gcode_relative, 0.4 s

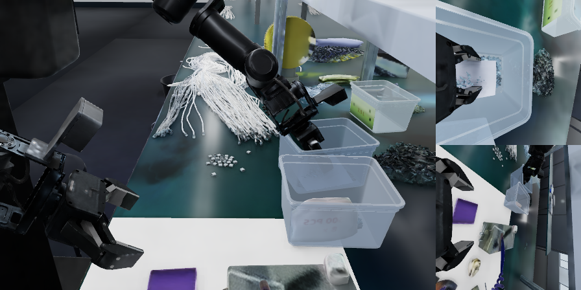R 251 -323 168, 77 23 -59, 27 -96 -2, 107. L 599 103 37, 52 8 -85, 24 -97 6, 63. Camera 366 -705 507, -3 88 -46, 100 4 0

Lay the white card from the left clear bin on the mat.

T2 G91 G1 X0.3 Y-1.8 Z7.7 A-1.5 B-0.7 C0.2 S63.5
